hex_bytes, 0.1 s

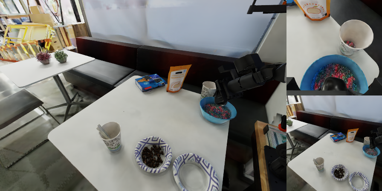R 383 395 463, -19 77 61, 95 0 30, 48. Camera 509, -2 60 80, 100 3 0

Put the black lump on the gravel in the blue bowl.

7B980387580C8218037F9
